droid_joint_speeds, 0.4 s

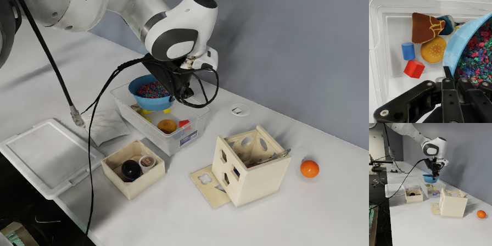R joints 13 9 -12 -113 27 123 -6, 603 99 165, 6 36 -93, 10 93 36, 5. Camera 89 -397 661, 58 50 -64, 65 -76 -1

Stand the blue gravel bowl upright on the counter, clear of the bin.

[0.09, -0.02, 0.15, 0.02, -0.01, 0.09, 0.24, 1.00]
